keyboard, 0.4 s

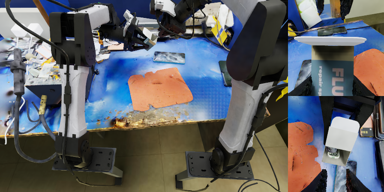R 56 346 501, -57 79 20, 2 -24 97, 24. L 1 408 518, 96 22 -18, -20 9 -98, 37. Camera 562, -2 85 53, 100 3 0

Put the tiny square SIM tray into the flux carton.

R> r1 w1 x1 L> x3
